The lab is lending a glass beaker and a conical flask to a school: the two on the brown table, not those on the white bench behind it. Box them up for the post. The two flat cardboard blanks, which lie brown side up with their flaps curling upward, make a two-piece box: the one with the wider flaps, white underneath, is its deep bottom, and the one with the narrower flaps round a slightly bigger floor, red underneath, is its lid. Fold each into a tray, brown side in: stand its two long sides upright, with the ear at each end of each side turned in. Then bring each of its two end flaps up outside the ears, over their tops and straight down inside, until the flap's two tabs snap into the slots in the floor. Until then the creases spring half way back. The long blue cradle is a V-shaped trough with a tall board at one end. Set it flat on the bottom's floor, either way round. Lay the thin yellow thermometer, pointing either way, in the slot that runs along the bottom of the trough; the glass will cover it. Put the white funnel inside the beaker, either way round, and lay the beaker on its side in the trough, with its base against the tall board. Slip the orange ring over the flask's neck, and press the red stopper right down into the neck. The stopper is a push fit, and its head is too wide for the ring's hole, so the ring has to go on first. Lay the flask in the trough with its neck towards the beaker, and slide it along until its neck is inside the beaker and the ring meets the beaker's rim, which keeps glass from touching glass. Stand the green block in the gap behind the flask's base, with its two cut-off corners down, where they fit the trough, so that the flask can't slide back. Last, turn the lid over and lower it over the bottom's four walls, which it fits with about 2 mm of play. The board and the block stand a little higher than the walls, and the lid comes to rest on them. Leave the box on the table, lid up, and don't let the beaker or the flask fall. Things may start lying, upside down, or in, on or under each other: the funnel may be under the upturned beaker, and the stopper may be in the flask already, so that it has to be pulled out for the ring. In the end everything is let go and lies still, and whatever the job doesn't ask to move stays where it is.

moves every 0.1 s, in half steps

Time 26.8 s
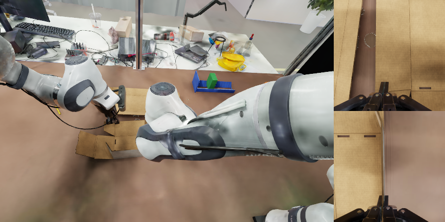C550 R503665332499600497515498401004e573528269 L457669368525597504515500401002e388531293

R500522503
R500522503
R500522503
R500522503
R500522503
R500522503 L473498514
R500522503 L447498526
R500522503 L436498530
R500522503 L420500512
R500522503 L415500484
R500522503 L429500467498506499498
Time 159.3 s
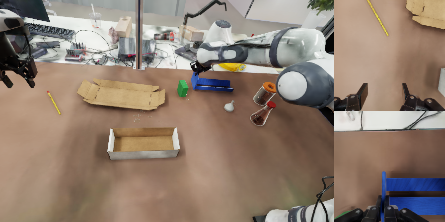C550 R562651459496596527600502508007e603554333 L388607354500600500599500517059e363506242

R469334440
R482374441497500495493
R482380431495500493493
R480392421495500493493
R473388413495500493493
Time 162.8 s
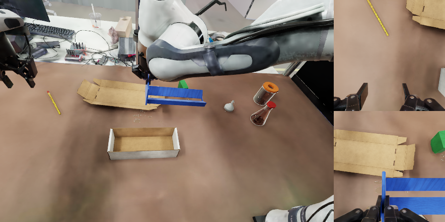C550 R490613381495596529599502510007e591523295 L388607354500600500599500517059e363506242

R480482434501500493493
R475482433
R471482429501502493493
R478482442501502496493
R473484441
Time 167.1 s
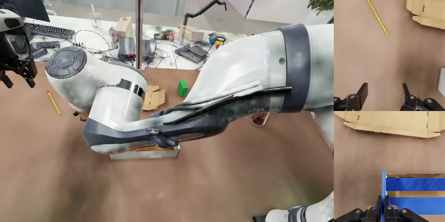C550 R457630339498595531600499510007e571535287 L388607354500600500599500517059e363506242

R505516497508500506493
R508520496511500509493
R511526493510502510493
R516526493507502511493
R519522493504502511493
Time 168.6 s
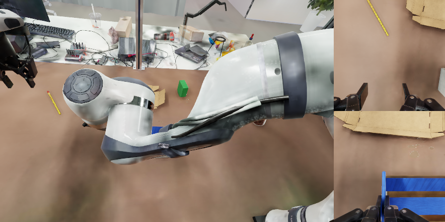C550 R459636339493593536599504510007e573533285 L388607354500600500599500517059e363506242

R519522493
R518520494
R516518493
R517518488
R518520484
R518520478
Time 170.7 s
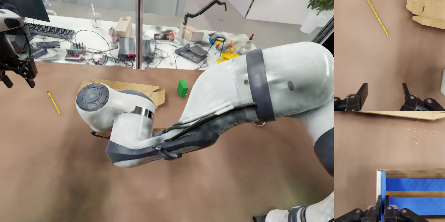C550 R463653337498596528600500510007e569538289 L388607354500600500599500517059e363506242

R474514512493498496493
R474510512493498496493
R475510511493498496493
R477512509493500496493
R477514509494500498493
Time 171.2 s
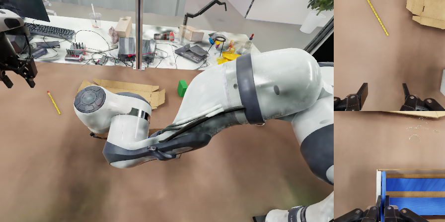C550 R462656338499596528599498510007e567541290 L388607354500600500599500517059e363506242

R477516509494500498493
R480514509494500498493
R480510509494500498493
R481506507
R481504507
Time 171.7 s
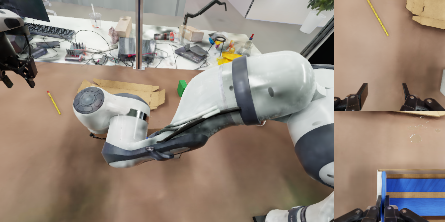C550 R462657338499596527600498510007e566542290 L388607354500600500599500517059e363506242

R481504507
R481504507
R481504507
R484504507
R484504507
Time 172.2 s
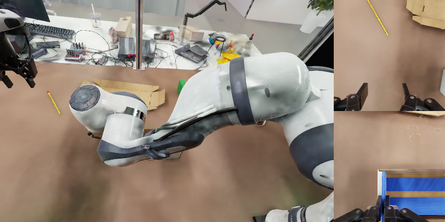C550 R461657338502597526599495510007e565544291 L388607354500600500599500517059e363506242

R484504507
R485504509499498504514
R485504509
R485504509
R484498507499500504495
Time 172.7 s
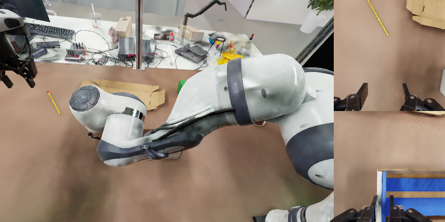C550 R461658339502597525599495510020e565545291 L388607354500600500599500517059e363506242

R485494506499500504490
R489494504499500504492
R493494502
R494494501
R497494497
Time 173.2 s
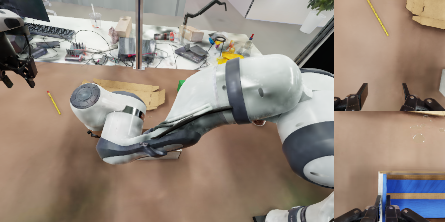C550 R460658340501597525599497510011e565545292 L388607354500600500599500517059e363506242

R497494497
R500496497
R500496497
R501496498
R503498497500500500511
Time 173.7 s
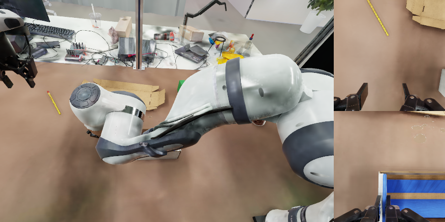C550 R459658339500597525599497510012e565545292 L388607354500600500599500517059e363506242

R504498498500500500511
R504498498501500498509
R506498499
R507498501
R507498501
R507498501
R507498501
R507498501
R507498501
R507474495
R506450487
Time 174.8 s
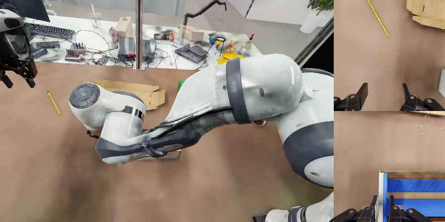C550 R459657339500597525599497510022e565545291 L388607354500600500599500517059e363506242

R505426481
R504414477
R507434479
R508462484
R509490489
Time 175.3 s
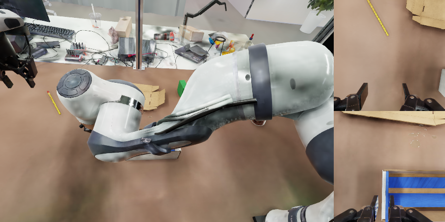C550 R458644337500596527599497510022e568540289 L388607354500600500599500517059e363506242

R509506492
R506508492
R505504494
hold
hold
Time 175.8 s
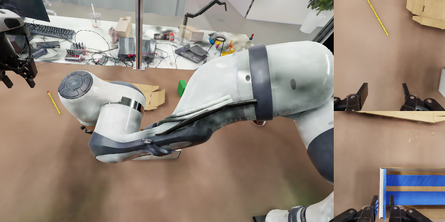C550 R460646336501597526599496510022e568539289 L388607354500600500599500517059e363506242

hold
hold
hold
hold
hold
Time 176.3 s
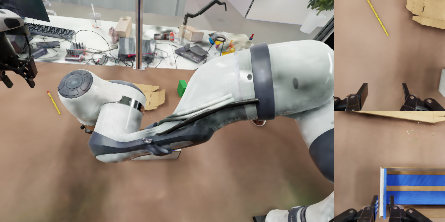C550 R460645336501597525599497510022e568539289 L388607354500600500599500517059e363506242

hold
hold
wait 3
R525492508499500502500 L492520516500494500495
R553484515496500502500 L486538533500490500495
R579474521 L478558549500484500500
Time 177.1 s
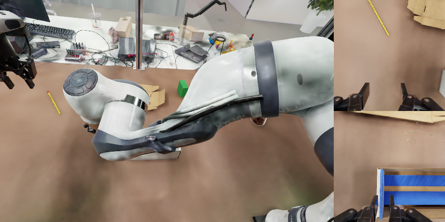C550 R463645337501597524599497510022e570537289 L387609355500600500598500518054e363506243

R573474516 L482552550500484500500
R579470514494500501500 L481556557500482500500
R583472509 L482556563503480500500
R592472511494500501500 L481560570503480500500
R576476508 L484550560503482500500
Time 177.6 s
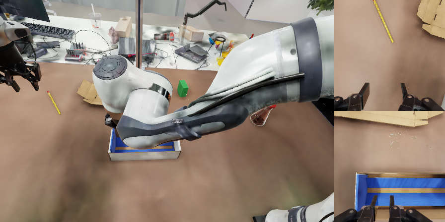C550 R477640341501598521599497510022e580528289 L383619363500600499596501527054e366507253

R578474510496500502500 L483552561503482500491
R580474509496498502500 L481554564503480500491
R589472511494498501500 L478560570503480500494
R572476510 L482550560503482500500
R575472513496500502500 L480552562502482501496
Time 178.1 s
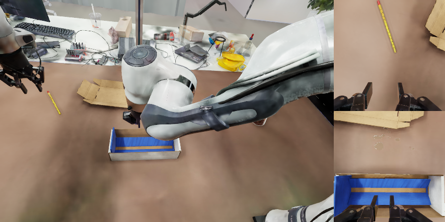C550 R491636344501598518599497510022e590520287 L380629370500600499593500536045e369510264

R576472511496500502500 L481554564502482501500
R585470513495500503500 L478560570503480500500
R568474512 L482550563503482500500
R571472515496500502500 L479554563503482500495
R575472516 L479558566503480500495
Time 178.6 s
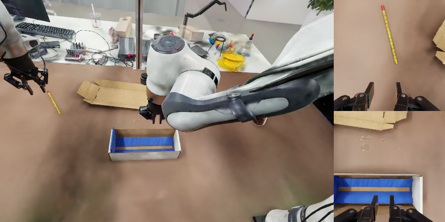C550 R505631347501599515599498511022e599515284 L376638378500600498590500544038e371515274

R583470516496500502500 L477562572503480500500
R568474515 L480552562503482500500
R573472516496500502500 L478554565503482503495
R576470518 L476558566503480503495
R586468522496500502500 L475562571504480501500
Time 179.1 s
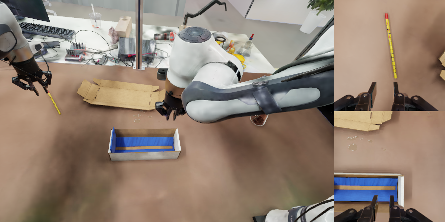C550 R518627350500599512599498511022e608511280 L372648386500600498585501552031e373521284

R570472519 L480552562503482500500
R574470520496502502500 L478556565503482500495
R578470518494502501500 L475558568504482501495
R587468520493502499500 L473564574504480501500
R573472516 L479554563504482501500
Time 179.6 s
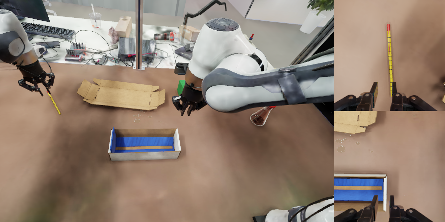C550 R532623354500600510599499511022e615508275 L369657394500600498580501560026e373528293

R575470516 L486538548502488501500
R578468515496500499500 L492520535504492501500
R587466517493500499500 L497506526504494501500
R573470516493500499500 L498500519503494500500
R574468517493502499500 L497498516
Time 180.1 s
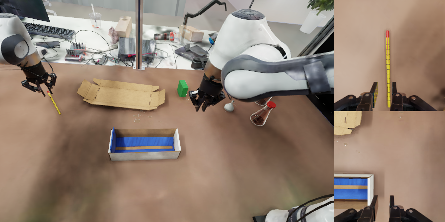C550 R546618357500600507599499511022e622507270 L368661398500600499578501562026e374532297

R577468517493500499500 L499500514
R586466519493500499500 L497502510
R570470516 L498504506
R574468517 L499504504
R577468517494502501500
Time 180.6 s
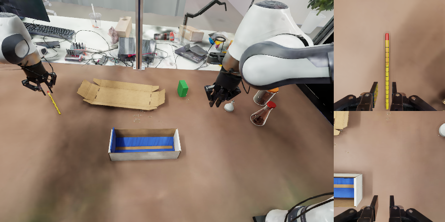C550 R560614360500600505599499511022e627506266 L367661399500600499577500564026e374533298

R581468518493502499500
R570470516493502499500
R563472515494502501500
R554476513
R548478511494500501500
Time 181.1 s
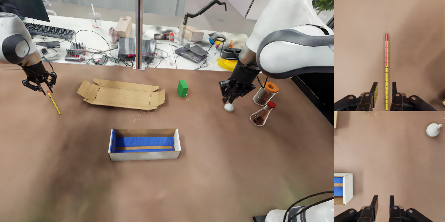C550 R572610363500600503599500511022e631506263 L367661400500600499577500564026e374533298

R542480512
R535482511
R529484511
R525486510
R524486509
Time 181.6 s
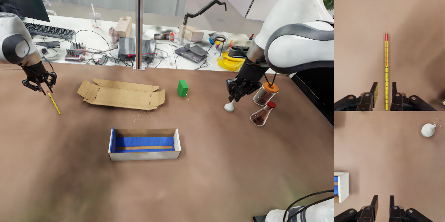C550 R577608364500600501599500511022e633506261 L367661400500600499577500564026e374533298

R524486509496502499500
R526486509
R522486511
R515486510
R511488509
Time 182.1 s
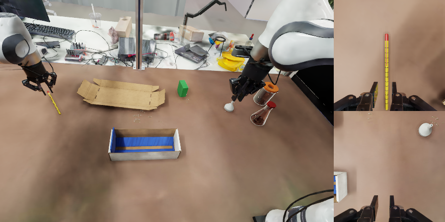C550 R580608364499600501599500511022e633506261 L367661400500600499577500564026e374533298

R506490508
R506490508
R506490508
R505490509
R502490510
R501494508
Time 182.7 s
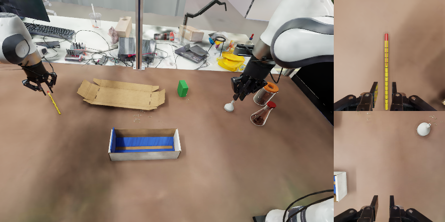C550 R581606365500600500599500510022e633506261 L367661400500600499577500564026e374533298

R498498506
R497502503
R496504502
R496506502
R496504502
R497504503
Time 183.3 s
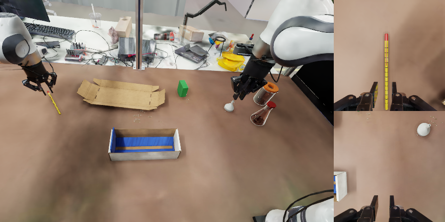C550 R581606365500600499599500511022e633506261 L367661400500600499577500564026e374533298

hold
hold
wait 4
L500522497
L501544498
L501560498
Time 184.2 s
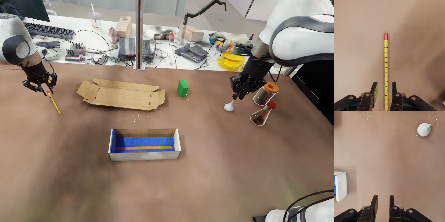C550 R581607365500600499599500511022e633506262 L368663399500600500577500564026e374533298

L500570500
L497560503
L498554506
L498546506
L499540507
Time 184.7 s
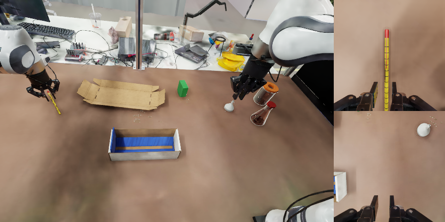C550 R581607365500600499599500511022e633506262 L368671399500600499576500564026e374537301

L498532509
L498530509
L498530509
L500532510
L500534510
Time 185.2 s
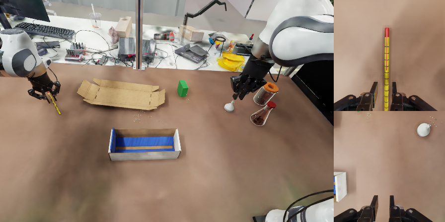C550 R581607365500600499599500511022e633506262 L368674398500600499576500565026e374538302

L498534512
L498530512
L497522513
L497518513
L499514514
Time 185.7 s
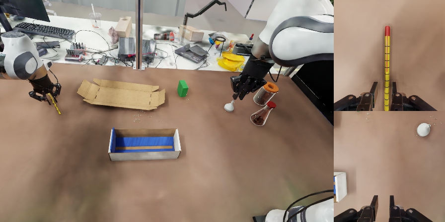C550 R581607365500600499599500511022e633506262 L368677398500600499576500565026e374540303

L499514514
L499514514
L500514513
L500510510500502500473
L501506506500502500473
L500502503500502500477
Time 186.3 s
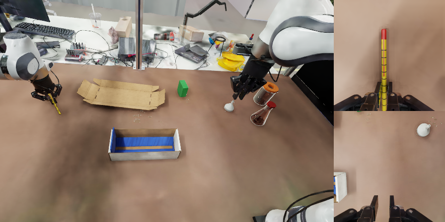C550 R581606365500600500599500511022e633506262 L368679400500600500577500564010e374542305

L500498500500500500486
L500498497500500500493
L498498496500500500493
L500498497500500500493
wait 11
L500498497
hold
hold
hold
hold
hold
hold
hold
hold
hold
hold
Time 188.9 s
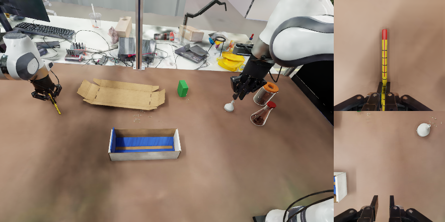C550 R581607365500600500599500511022e633506262 L367679400500600500577500564007e374541304

L504466498
L508432496
L534404484500514500493
L558386468499524502493
L579382449496534502493
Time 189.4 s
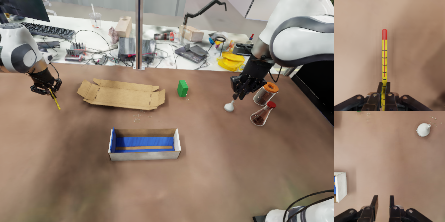C550 R581607365500600500599500511022e633506262 L373666400501600502581498559007e375535299

L591386440495538503493
L586408436495538503493
L578428440495536503493
L558452449496530505493
L551466454496534505493
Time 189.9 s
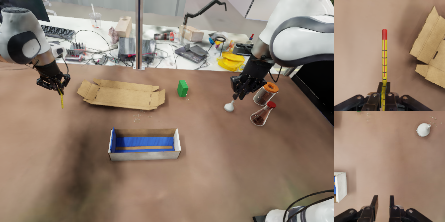C550 R581607365500600500599500511022e633506262 L390651392502600502592497539007e377524288

L553474455496540505493
L561478454496548505493
L568480455496550505493
L572482453496552505493
L574486455498552506493
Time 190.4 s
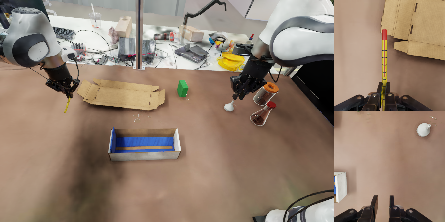C550 R581607365500600500599500511022e633506262 L405648384502600501599497510007e379521283

L574488455498552506493
L574488455498552506493
L574488457498552506493
L574488457498550506493
L573488459498550506493
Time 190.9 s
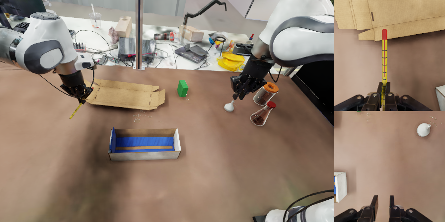C550 R581607365500600500599500511022e633506262 L421646376502600501597498477007e382519280

L573488459498552506493
L573490459498552506493
L572490461498552506493
L572490461498550506493
L573490462498550506493
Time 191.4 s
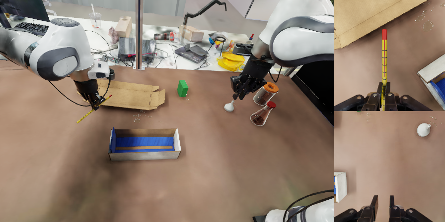C550 R581607365500600500599500511022e633506262 L438645368502600501585498447007e385519277

L575488463499552507493
L575488466499552507493
L576486467499552507493
L578486471498550506493
L579486474498550506493
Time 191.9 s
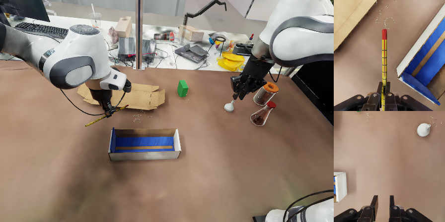C550 R581607365500600500599500511022e633506262 L454643358502600501562499422007e388518275

L580488478498550506493
L581494481499550507493
L581500484499550507493
L582510485498550506493
L584516486498550506493
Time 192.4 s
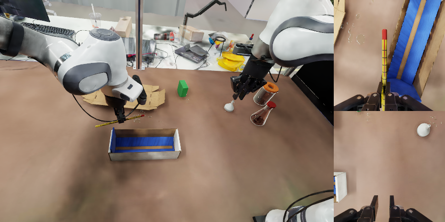C550 R581607365500600500599500511022e633506262 L469640350502600501534500406007e391519274

L585526488498540506493
L588534487498528506493
L587538489498520506493
L572534495498514506493
L562534500498510506493
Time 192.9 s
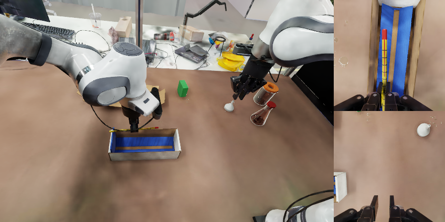C550 R581607365500600500599500511022e633506262 L483644343502600501517500401007e397523277

L552532506498508506493
L545530509498506506493
L541528510498506506493
L535526511499504507493
L529524511499504507493
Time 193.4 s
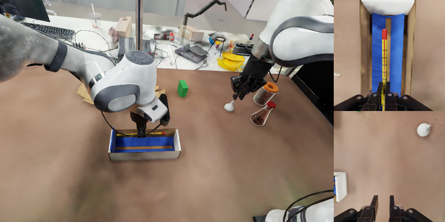C550 R581607365500600500599500511022e633506262 L490647341502600500511500401007e400526279

L527522512499502507493e520534529
L525520513498502506493e520532529
L524520515
L520520517499498504493
L514518517499496504493
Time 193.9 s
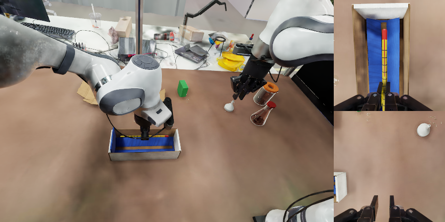C550 R581607365500600500599500511022e633506262 L493649339502600500508500400007e402528280

L510516519501496506493
L509514520501496506493
L509512520501496506493
L509512520499494504493
L509512520499494504493
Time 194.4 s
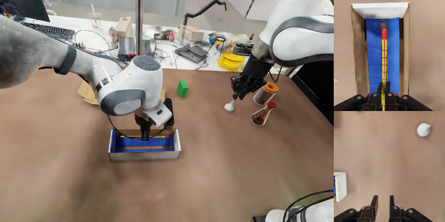C550 R581607365500600500599500511022e633506262 L493650340501600500508500400007e402529281

L510512519499494504493
L510506516
L510500510
L508494506
L504492501
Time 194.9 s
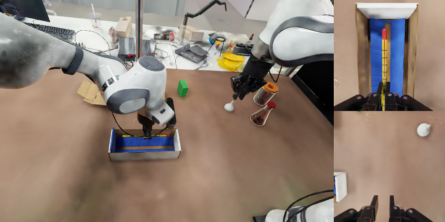C550 R581607365500600500599500511022e633506262 L494651342500600500510500401007e404532283

L500492497
L498496496
L495498496
L494498498
L494498498
L494498498
L494498498
L494498498
L494498498
L494498498
L494498498
L494498498
L494498498
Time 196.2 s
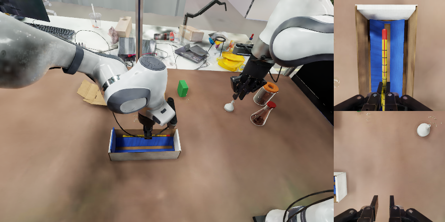C550 R581607365500600500599500511022e633506262 L495651342500600500510500400007e404531283

L496498499
hold
hold
hold
hold
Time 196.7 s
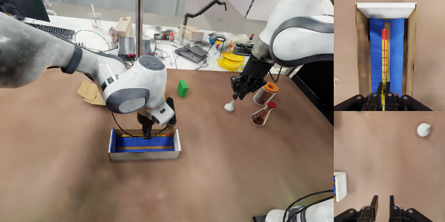C550 R581607365500600500599500511022e633506262 L494651341499600500510500400007e404531283

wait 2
L504532501
L506562502
L509570502
L515586504
L519588505
L519584508
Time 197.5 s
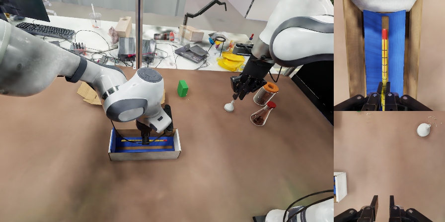C550 R581607365500600500599500511022e633506262 L493661341499600499510499400007e406534285

L521568509
L521556509
L521546512
L523542513503500497493
L523538513
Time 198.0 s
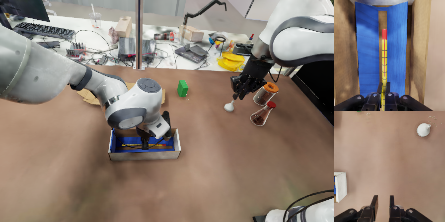C550 R581607365500600500599500511022e633506262 L493669340499600499509499400007e408538287

L523532513
L523530513
L523530513
L523532513
L523534513
